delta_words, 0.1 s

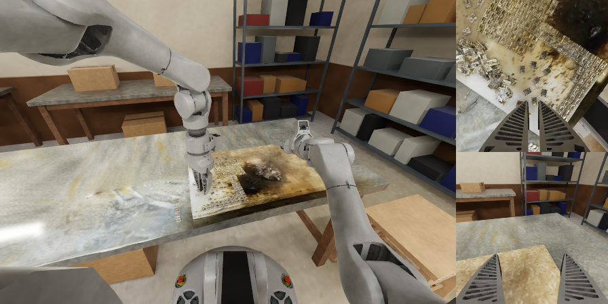R 275 436 753, 2 42 91, 100 -2 -2, 119. L -93 496 502, 0 100 0, 76 0 -65, 19. Base. Camera 547, 0 55 84, 100 0 0

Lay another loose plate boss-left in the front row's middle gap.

R right 0 L left 4 down 3 near 4 tipnear 1 open 2
